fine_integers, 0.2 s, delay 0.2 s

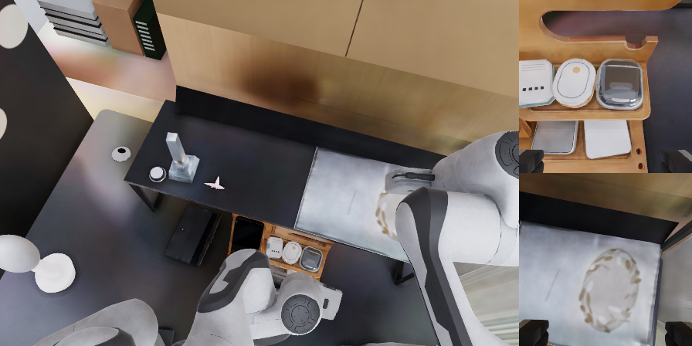R 330 -313 433, 23 -1 -97, -2 -100 0, 78. L 191 -92 136, 37 -8 -93, -22 -97 -1, 77. Camera 8 6 1133, 43 2 -90, 8 -100 1
33009,-31331,43327,31160,-295,3698,7775,19139,-9206,13592,30305,-3438,5949,7741

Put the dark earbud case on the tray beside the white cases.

33008,-31330,43325,31160,-295,3697,7799,19074,-9389,13712,30320,-3352,5872,7800
